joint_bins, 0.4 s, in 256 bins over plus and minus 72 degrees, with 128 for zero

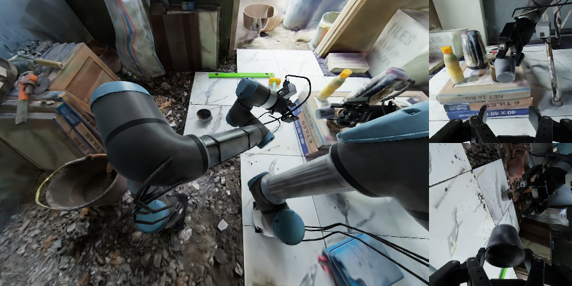R joints 25 -78 90 -58 -42 -50, 478 -499 303, 47 74 -48, 30 37 88, 64. L joints 38 -64 97 -179 -119 -156, 475 -339 294, 6 -88 -48, -100 -2 -9, 69. Camera 80 14 758, 42 4 -91, 6 -100 -1

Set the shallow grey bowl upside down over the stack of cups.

131 122 127 91 112 125 69 135 123 118 184 142 120 90
